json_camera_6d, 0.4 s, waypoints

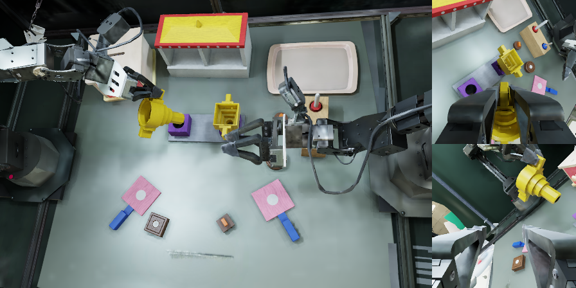R 24 -3 692, -98 1 19, 17 -42 89, 40. L -124 -109 748, 78 11 62, 54 39 -74, 12. Camera 854, -18 -34 -92
{"right": {"position": [0.024, -0.003, 0.692], "rotation": [-0.084, -0.910, -0.407, 0.170, -0.415, 0.894], "gripper": 0.040}, "left": {"position": [-0.124, -0.109, 0.748], "rotation": [0.323, -0.915, -0.243, 0.543, 0.389, -0.744], "gripper": 0.012}}

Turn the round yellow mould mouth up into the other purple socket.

{"right": {"position": [0.024, -0.003, 0.693], "rotation": [-0.085, -0.909, -0.408, 0.176, -0.417, 0.892], "gripper": 0.041}, "left": {"position": [-0.119, -0.136, 0.791], "rotation": [0.226, -0.963, 0.148, 0.867, 0.130, -0.481], "gripper": 0.000}}
